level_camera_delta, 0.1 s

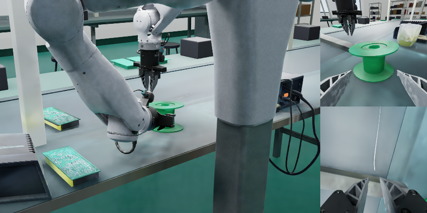R -39 395 1367, -1 100 -1, 75 0 -66, 19. L -6 409 1089, 30 32 90, 95 0 -31, 82. Camera 460, 0 32 95, 100 0 0

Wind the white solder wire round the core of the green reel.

R504509505501500500499 L477485481494501504501
